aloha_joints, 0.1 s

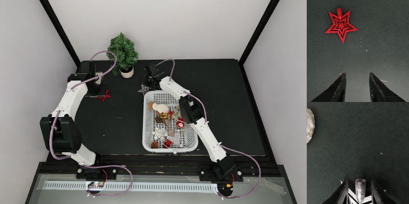R joints 34 155 137 -34 -3 46, 541 77 24, 49 39 -78, -5 -88 -47, 26. L joints 0 90 78 -55 0 0, 368 308 166, 39 0 -92, 1 -100 1, 27. Camera -182 -16 941, 54 4 -84, 2 -100 -4
[0.008, 1.569, 1.367, -0.962, 0.002, -0.003, 0.29, 0.596, 2.704, 2.397, -0.594, -0.047, 0.803, 0.28]

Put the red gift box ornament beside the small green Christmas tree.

[-0.050, 1.542, 1.351, -0.982, -0.002, -0.013, 0.28, 0.592, 2.592, 2.338, -0.584, -0.045, 0.784, 0.28]
